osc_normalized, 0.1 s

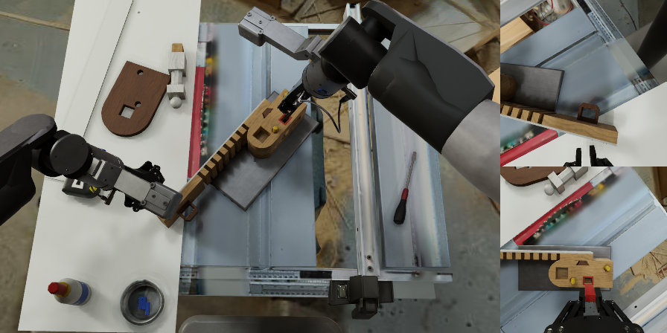R 559 -30 139, 19 23 -95, 78 -63 1, 14. L 415 201 40, 2 -42 -91, -88 42 -21, 12. Camera 172 32 909, 33 0 -95, 1 -100 0

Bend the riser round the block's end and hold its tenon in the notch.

[0.001, -0.002, -0.002, 0.000, 0.000, 0.000, 1.00, -0.039, -0.055, 0.003, -0.021, -0.019, -0.003, 1.00]
